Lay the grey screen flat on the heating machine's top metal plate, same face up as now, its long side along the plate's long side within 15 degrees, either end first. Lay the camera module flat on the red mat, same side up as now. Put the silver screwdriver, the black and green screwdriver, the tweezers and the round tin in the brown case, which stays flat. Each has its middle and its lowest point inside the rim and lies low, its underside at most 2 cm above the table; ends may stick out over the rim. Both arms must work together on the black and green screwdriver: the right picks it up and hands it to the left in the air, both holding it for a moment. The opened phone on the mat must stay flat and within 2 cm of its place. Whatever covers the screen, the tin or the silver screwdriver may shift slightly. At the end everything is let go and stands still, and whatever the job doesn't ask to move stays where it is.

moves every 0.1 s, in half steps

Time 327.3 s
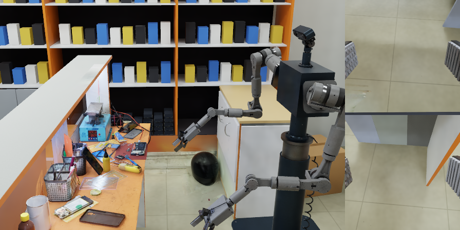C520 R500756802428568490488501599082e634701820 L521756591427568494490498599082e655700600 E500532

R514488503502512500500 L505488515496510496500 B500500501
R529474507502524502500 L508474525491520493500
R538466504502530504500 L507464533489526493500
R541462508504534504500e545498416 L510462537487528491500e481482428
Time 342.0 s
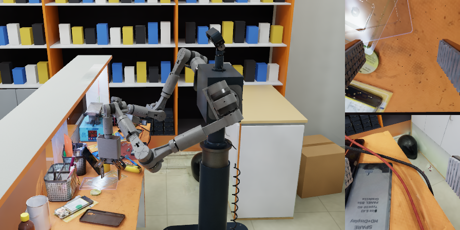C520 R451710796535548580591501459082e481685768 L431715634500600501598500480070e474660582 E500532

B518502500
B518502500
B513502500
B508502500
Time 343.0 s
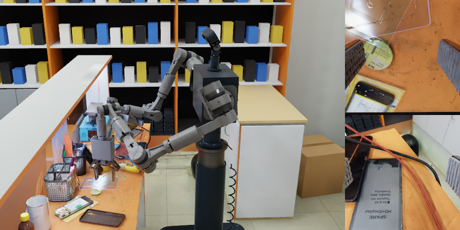C520 R447710795535548580591501459082e476685767 L423718632500600501598500479070e469659581 E500532

L433556467e494492501
L445546464e494492501
L478520482e498496502
L496504496
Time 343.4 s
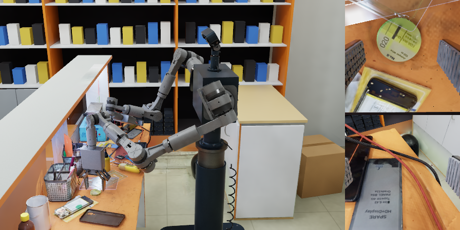C520 R447710795535548580591501459082e476685767 L415725627500600500598500480070e468658581 E500532

hold
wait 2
L500504502500500500495
L500508502500500500495
L500508500498502498494
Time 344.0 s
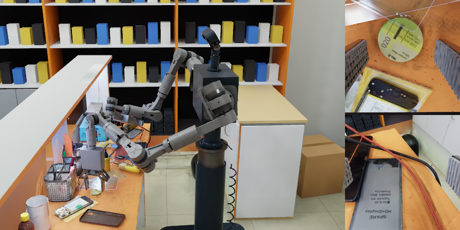C520 R447710795535548580591501459082e476685767 L414726626500600500598500480065e468658581 E500532

L500508500
L500506500
L500506500
L498508500
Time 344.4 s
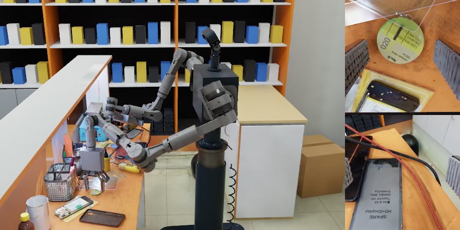C520 R447710795535548580591501460082e476685767 L414727627501600500598499479064e468658581 E500532

L500510500
L500506500
L500506500
L500508500
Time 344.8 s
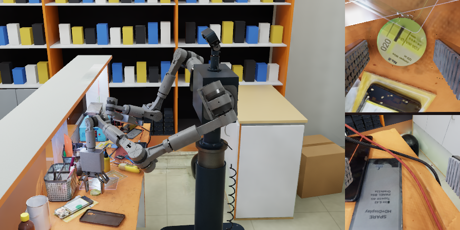C520 R447710795535548580591501460082e476685767 L414728627501600500598499479064e468659582 E500532

L502510500
L502506500
L500506500
L500508500
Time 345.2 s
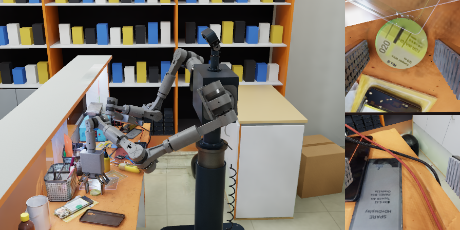C520 R447710795535548580591501460082e476685767 L414730627501600500598499479064e469659582 E500532

L500510500
L500506500
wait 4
L500496500
L500492500
L500496500500500500495
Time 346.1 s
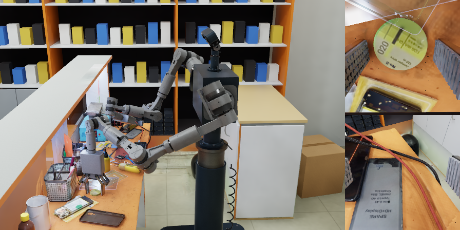C520 R446710795535548580591501460082e476685767 L414730627501600500598499479063e469660582 E500532

L500500500500500500495
L500500500500500500494
L500500500500500500494
L500500500500500500495
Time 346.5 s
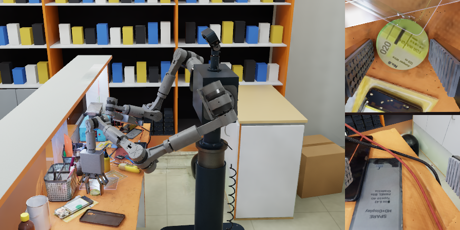C520 R446710795535548580591501460082e476685767 L414730627500600500598500479054e469659582 E500532

L500500500500500500494
L500500500500500500494
L500500500500500500495
L500500500500500500494
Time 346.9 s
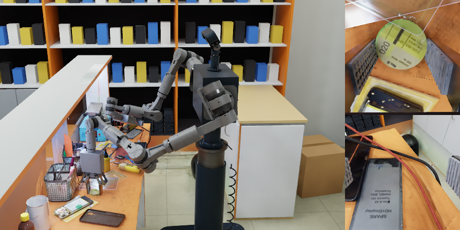C520 R446710795535548580591501460082e476685767 L413729627500600500598500479048e469659582 E500532

L500500500500500500495
L500502500500500500495
L501500490500500500507
L504498480
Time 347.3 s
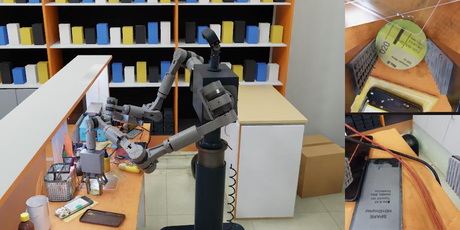C520 R447710795535548580591501460082e476685767 L414729626500600500598500478048e469660581 E500532

L504500478
L502498480
L502482480
L502468482
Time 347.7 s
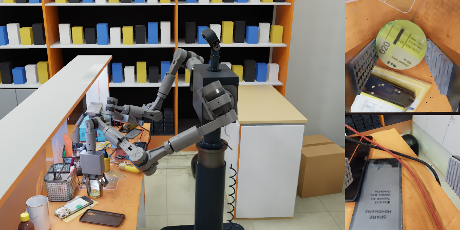C520 R447710795535548580591501459082e476685767 L415727621501600500598499479048e470659577 E500532

L500454476
L501442468
L498464482
L496490496
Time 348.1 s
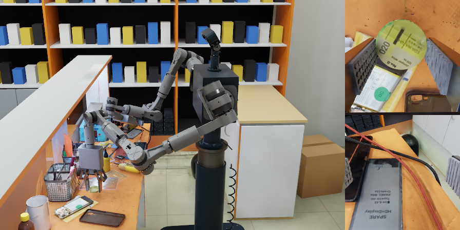C520 R447710795535548580591501459082e476685767 L415719616501600499598499479048e469657572 E500532

hold
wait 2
L503506456e513506467
L514516359502502500500e547514394
L534520284502504500500e578512343
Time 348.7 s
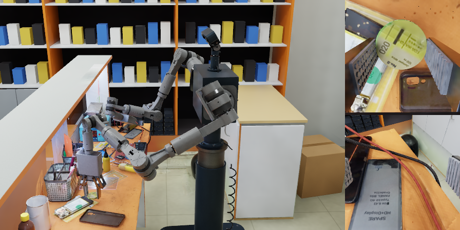C520 R447710795535548580591501459082e476685767 L417721599500600501597500476048e473658561 E500532

L536510319498502500500e573504375
L520504416e536500445
L504502484
hold
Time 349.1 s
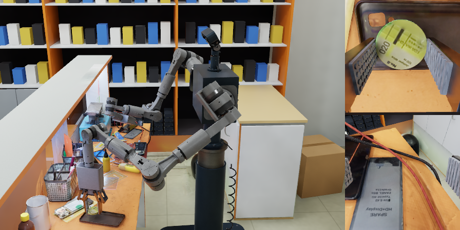C520 R446710794535548580592501460082e476685766 L422722580501600500597499477048e482658547 E500532

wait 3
L498502502
L496506502500502502500
L494508501
L496508502500502500500
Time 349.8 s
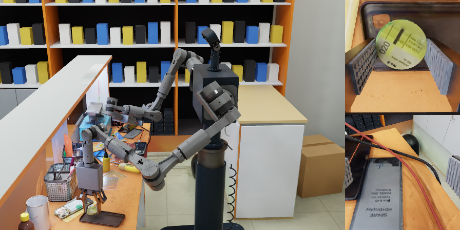C520 R446710794535548580592501460082e476685766 L420722580500600500597500476048e482658547 E500532

L498508502
L496508502500504500500
L496508502
L498506500
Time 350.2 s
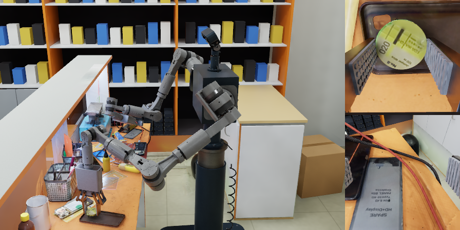C520 R446710794535548580592501460082e476685766 L420724581500600500596500474048e482659547 E500532

L498508500
L498510502
L500508502
L500508500
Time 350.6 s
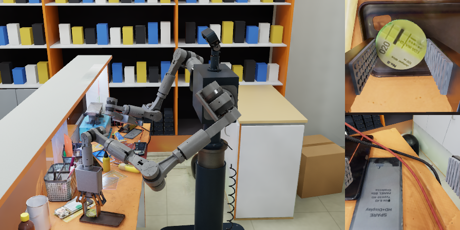C520 R446710794535548580592501460082e476685766 L420725581500600500596500474048e482659548 E500532

L500510500
L500510500
L500508500
L500508500
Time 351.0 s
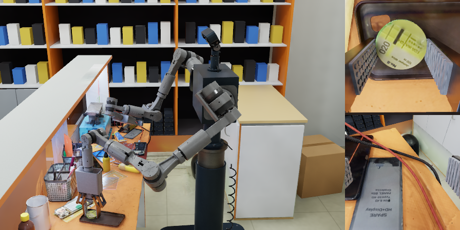C520 R446710794535548580592501460082e476685766 L420727581500600500596500474048e483660548 E500532

L498508500
L498510502
L500510502
L500508500
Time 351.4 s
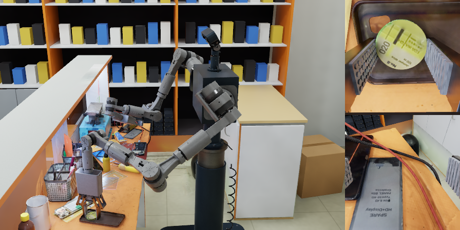C520 R446710794535548580592501460082e476685766 L419729581500600500596500474048e483660548 E500532

L500508500
L500500500
L500500500
hold
L500500500
L500498500
hold
L500500502500500500514
L500500502500500500506
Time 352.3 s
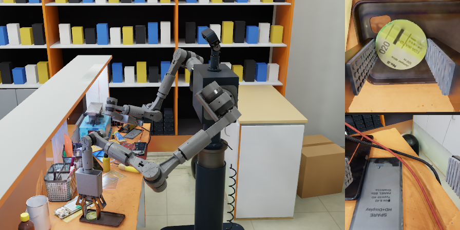C520 R446710794535548580592501460082e476685766 L419729581499600500596501474053e483661548 E500532

L500498500500500500505
L500494500
L498480502
L498466502
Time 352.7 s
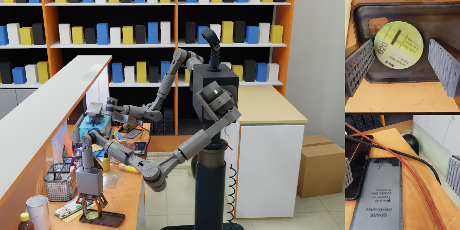C520 R446710794535548580592501460082e476685766 L420727581500600500596500473055e483660548 E500532

L516456504500500502495
L534456504500500500495
L540458504
L540462504
